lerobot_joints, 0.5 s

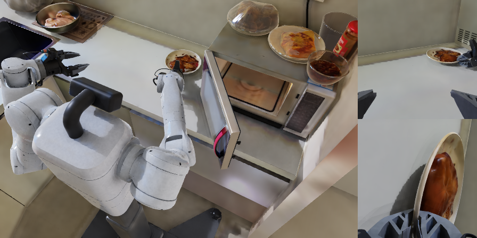R joints -54 -98 55 -63 -77 16 38, 638 84 25, 80 26 -54, 51 16 84, 5. L joints 105 -69 -148 -118 -11 38 -73, 357 411 191, 89 -35 -28, -37 -93 -1, 79. Camera -205 -362 951, 52 28 -81, 47 -88 0
{"right_j1.pos": -54.0, "right_j2.pos": -97.9, "right_j3.pos": 55.4, "right_j4.pos": -63.5, "right_j5.pos": -76.9, "right_j6.pos": 16.3, "right_j7.pos": 38.4, "right_grip.pos": 7, "left_j1.pos": 105.5, "left_j2.pos": -69.0, "left_j3.pos": -148.0, "left_j4.pos": -117.7, "left_j5.pos": -11.1, "left_j6.pos": 37.8, "left_j7.pos": -73.0, "left_grip.pos": 100}

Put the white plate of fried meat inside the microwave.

{"right_j1.pos": -53.9, "right_j2.pos": -97.4, "right_j3.pos": 55.1, "right_j4.pos": -67.2, "right_j5.pos": -77.5, "right_j6.pos": 17.1, "right_j7.pos": 40.4, "right_grip.pos": 0, "left_j1.pos": 105.5, "left_j2.pos": -69.0, "left_j3.pos": -148.0, "left_j4.pos": -117.7, "left_j5.pos": -11.1, "left_j6.pos": 37.8, "left_j7.pos": -73.0, "left_grip.pos": 100}
